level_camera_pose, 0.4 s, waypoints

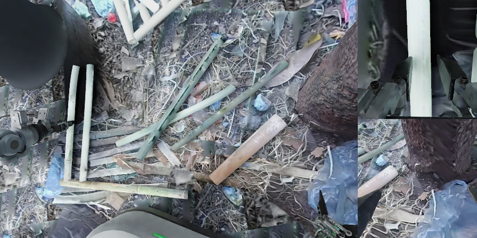R 200 641 -99, -2 60 80, 100 3 1, 101. L -710 831 103, 2 95 32, 100 0 -4, 29. Camera 851, -28 95 11, 96 28 0
R550660225498560580600503501101 L322708276502595532600500496029

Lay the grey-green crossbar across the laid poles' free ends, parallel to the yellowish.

L322709275502595532600500496055
